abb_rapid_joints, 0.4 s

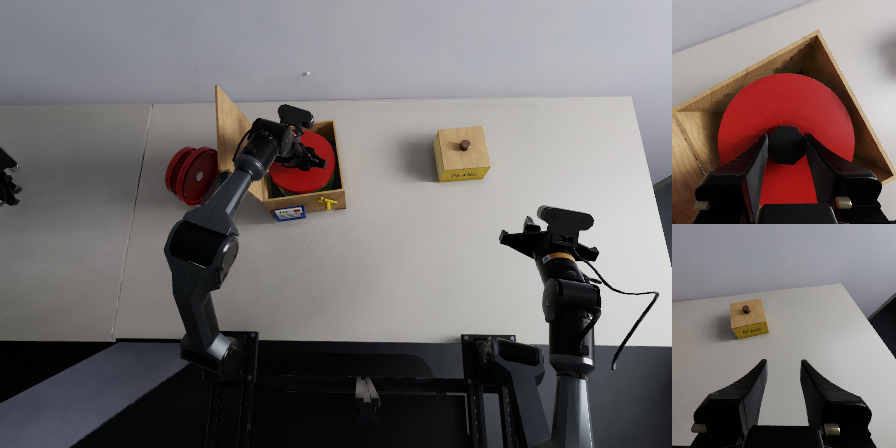R joints -11 46 -35 -1 35 2, 244 -351 253, 74 -16 -65, -21 -98 1, 36. L joints -19 119 -95 -1 49 0, 454 141 139, 34 -12 -93, -34 -94 0, 41. Camera -1 1 1031, 30 5 -95, 1 -100 -5
T_ROB_R: MoveAbsJ [-11.1,46.0,-35.1,-1.5,35.2,1.7], vmax, fine, tool0;
T_ROB_R: g_MoveTo 36.2;
T_ROB_L: MoveAbsJ [-19.0,118.6,-94.5,-0.6,49.4,0.2], vmax, fine, tool0;
T_ROB_L: g_MoveTo 40.9;

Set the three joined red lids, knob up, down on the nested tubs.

T_ROB_R: g_MoveTo 36.6;
T_ROB_L: MoveAbsJ [-18.9,119.0,-93.6,-0.6,48.4,0.2], vmax, fine, tool0;
T_ROB_L: g_MoveTo 0.0;
